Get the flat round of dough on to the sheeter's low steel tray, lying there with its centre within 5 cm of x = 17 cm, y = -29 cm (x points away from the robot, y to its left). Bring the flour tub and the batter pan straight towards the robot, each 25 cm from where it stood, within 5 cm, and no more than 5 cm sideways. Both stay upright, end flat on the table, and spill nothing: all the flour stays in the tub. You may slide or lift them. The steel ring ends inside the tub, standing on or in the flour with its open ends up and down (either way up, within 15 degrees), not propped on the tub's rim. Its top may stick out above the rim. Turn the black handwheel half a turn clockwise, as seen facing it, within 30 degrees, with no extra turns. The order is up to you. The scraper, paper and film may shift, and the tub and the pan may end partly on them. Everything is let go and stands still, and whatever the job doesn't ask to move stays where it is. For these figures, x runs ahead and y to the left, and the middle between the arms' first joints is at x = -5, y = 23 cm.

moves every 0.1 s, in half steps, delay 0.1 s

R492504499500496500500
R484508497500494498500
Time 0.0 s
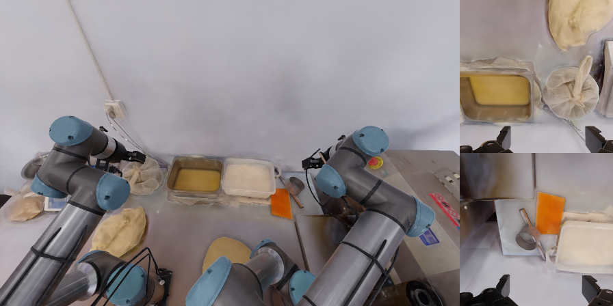C546 R591646372502589546400501503088 L408645376502588547400500504087

R461520493498484496500
R439530491498474494500
R408546484495460492500
R384560478495448490500
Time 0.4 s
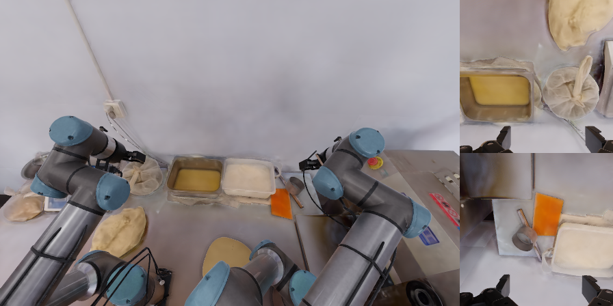C546 R585648371500589545400502496088 L408645376502588547400500504087

R361572467495438488500
R344582461495430486500
R337588451495424484500
R335590446493422483500
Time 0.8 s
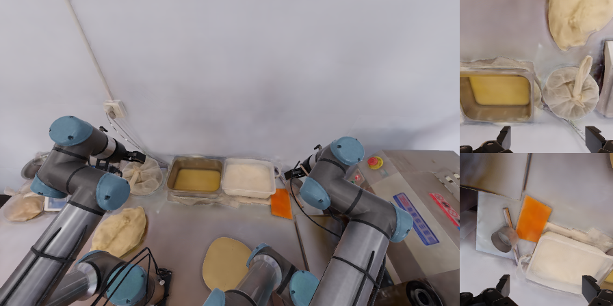C546 R569657367493590543405507470088 L408645376502588547400500504087

R336592437493420483500
R340592431493420483500
R345594423493420483500
R349594416493420483500
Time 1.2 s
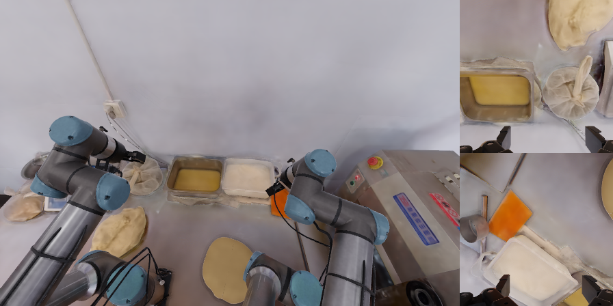C546 R551666361487592537418511444088 L408645376502588547400500504087

R352594410493418485500
R356594406493418485500
R361594399493418485500
R365594393495418482500
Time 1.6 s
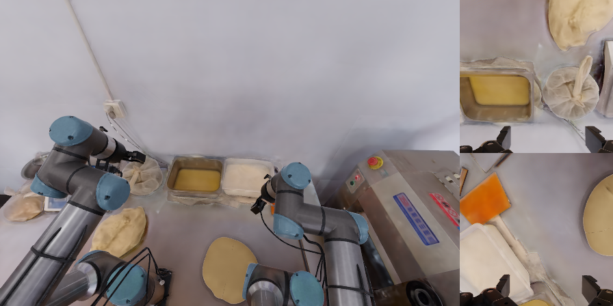C546 R531679349482594528446514417088 L408645376502588547400500504087

R370596386493418483500
R374596380493418483500
R381596373493420483500
R385594369493420485500
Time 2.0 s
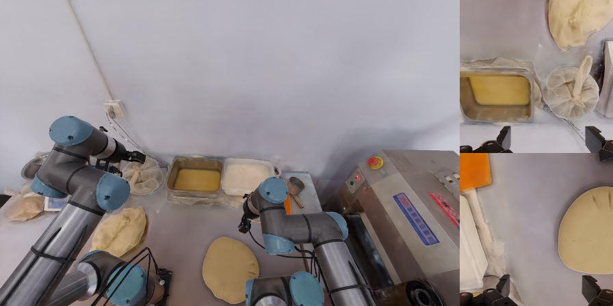C546 R515690336480596518478514404088 L408645376502588547400500504087

R390594363493420485500
R394594358493420485500
R399594352493420483500
R405594345495420482500
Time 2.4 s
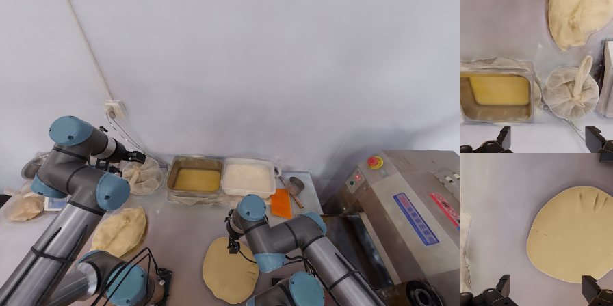C546 R503700322482598510507512401088 L408645376502588547400500504087

R410592341495420482500
R416592336495420484500
R422590336493422485500
R428586337493426485500
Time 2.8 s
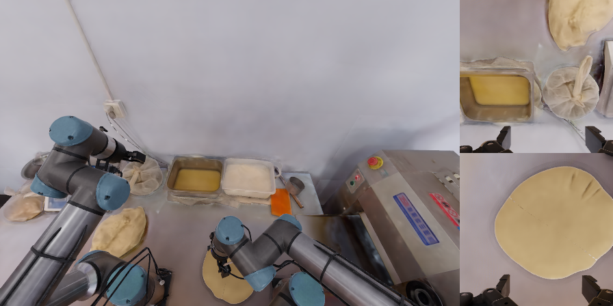C546 R491712301487599501543507410088 L408645376502588547400500504087

R440576355495436486500
R451566370495444488500
R464550401497458492500
R472536426498468494500
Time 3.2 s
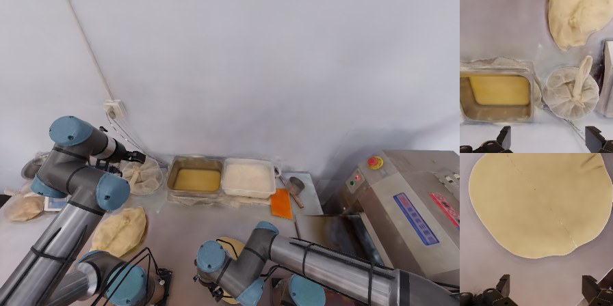C546 R484721284493600496566501424088 L408645376502588547400500504087

R482522453500480496500
R490514473500488498500
R495506484500492498500
R497502492
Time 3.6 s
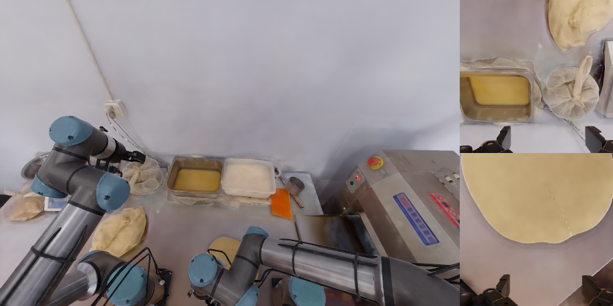C546 R482724278495600495571500430088 L408645376502588547400500504087

R498500496
hold
hold
hold
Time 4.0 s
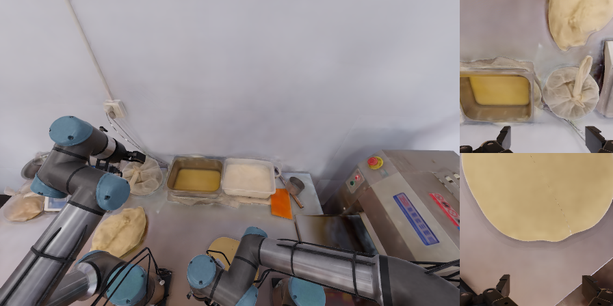C546 R482724278496600495572500431088 L408645376502588547400500504087

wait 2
R500510502
R500522504
R501552508504500498500
R503580510506500496500
R503610514507498493500
R503630514507498493500
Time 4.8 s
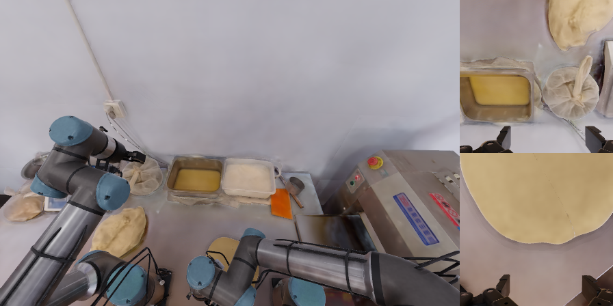C546 R481729279496600496573500431088 L408645376502588547400500504087

R512624521507498493500
R522612528505498494500
R529582532504498496500
R533554533
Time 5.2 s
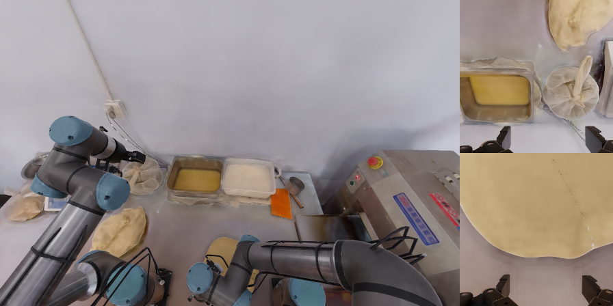C546 R483745281499600499574500432088 L408645376502588547400500504087

R526532526
R519518516
R513508509
R506504505
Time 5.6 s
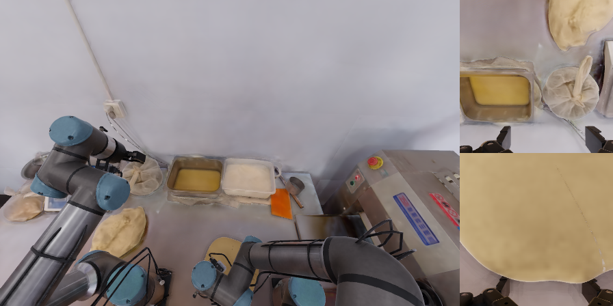C546 R485748284500600500574500433088 L408645376502588547400500504087

R504502504
R504502502
R504502502
hold
R507502509502504500500
R512502519502506500500
R524500546502516500500
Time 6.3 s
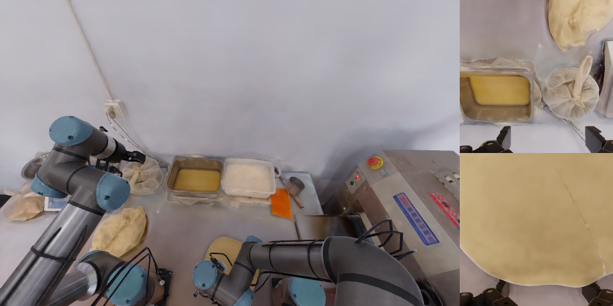C546 R486749285500600500574500432088 L408645376502588547400500504087

R534500571502524500500
R549500600500536500500
R560500621500546500500
R571500635500552500500
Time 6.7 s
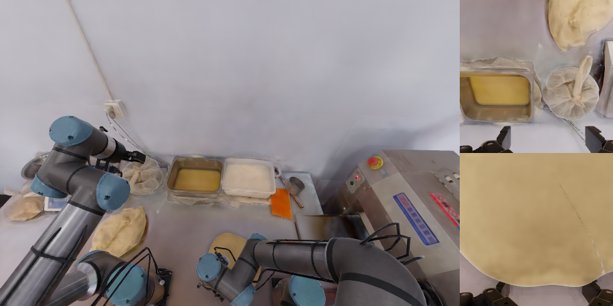C546 R490749294500600500566500425088 L408645376502588547400500504087

R582500640500558500500
R592500639500560500500
R600500636500562500500
R609502629500564500500
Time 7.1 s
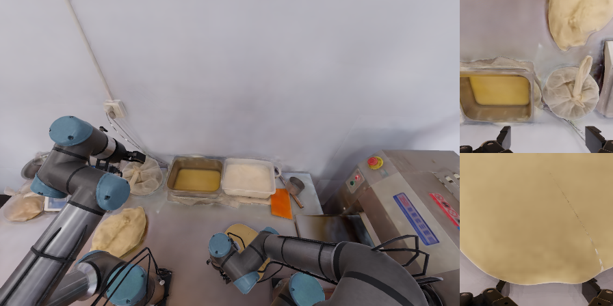C546 R499749311500600500546500411088 L408645376502588547400500504087

R617502623500564500500
R624502612500562500500
R629502604500560498500
R621502584500552498500
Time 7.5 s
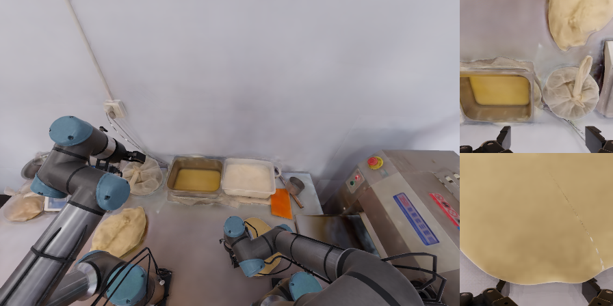C546 R513749325500600500522500402088 L408645376502588547400500504087

R614502567500544498500
R608502545500532500500
R607502527500520500500
R594502514500512500500
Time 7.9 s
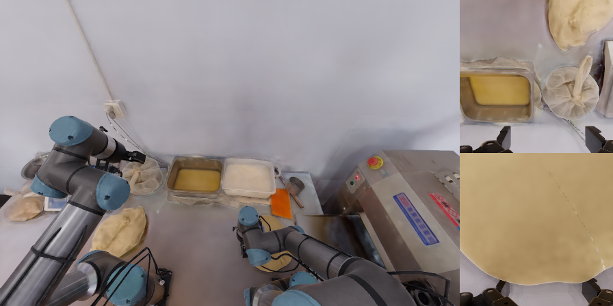C546 R526749333500600500505500400088 L408645376502588547400500504087

R579502505
R556502501
R536502499
R520502498
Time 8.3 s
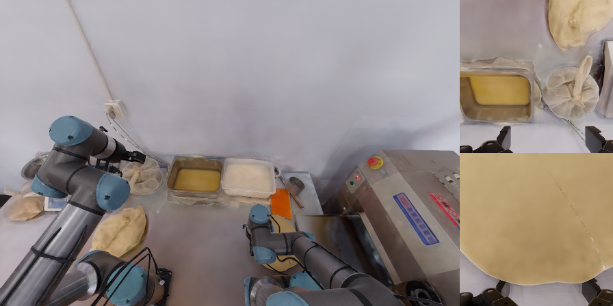C546 R535749334500600500503500400088 L408645376502588547400500504087

R512502497
R506502498
R504502498
R504502498
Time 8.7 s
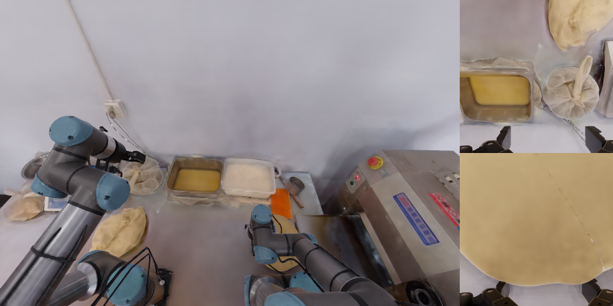C546 R536749334500600500503500400088 L408645376502588547400500504087

hold
R506502498
R508502497
R512502497
R516500497
R520500496
R522500496
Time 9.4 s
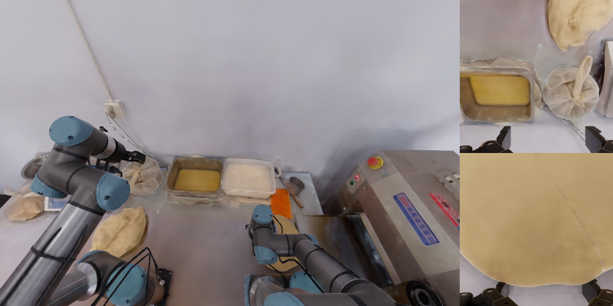C546 R537749334500600500503500400088 L408645376502588547400500504087

R522502498
R524502498
R524502498
R524502496
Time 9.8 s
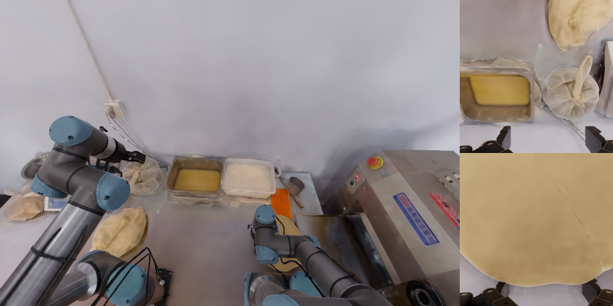C546 R539749334500600500503500400088 L408645376502588547400500504087

R524502496
R524500496
R524500498
R524500498
